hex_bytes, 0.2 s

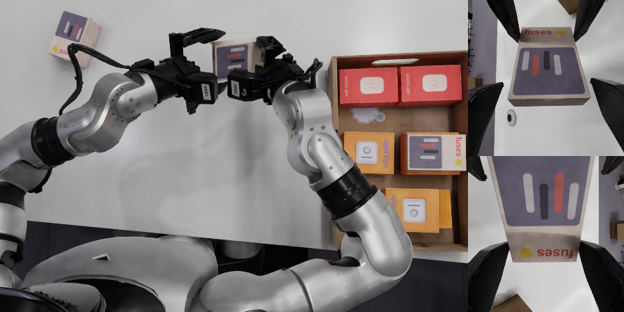R -40 617 193, -37 70 61, 9 -63 77, 57. L -99 603 188, 65 61 44, -8 64 -76, 77. Camera 740, -13 99 7, 99 13 0

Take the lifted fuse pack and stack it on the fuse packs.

8038068008008008007F38008008008008008007F8
